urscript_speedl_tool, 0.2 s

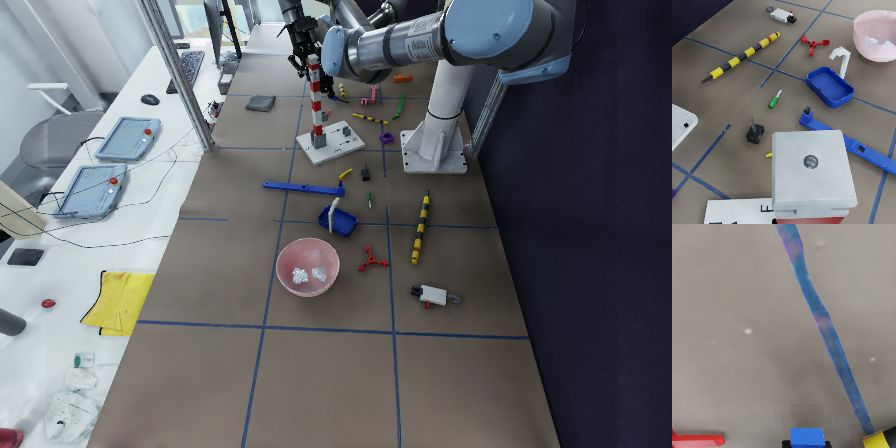R -38 974 1477, 46 86 -23, 46 -1 89, 22. L -97 688 1157, 29 79 -55, -89 0 -46, 29. Camera 1016, -1 82 58, 100 2 0

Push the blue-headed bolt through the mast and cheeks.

speedl(in_tool([-0.050, -0.001, -0.086, 0.00, 0.00, 0.00]), a=5) # right
rq_move(255) # right
speedl(in_tool([0.000, 0.000, 0.000, 0.00, 0.00, 0.00]), a=5) # left
rq_move(255) # left
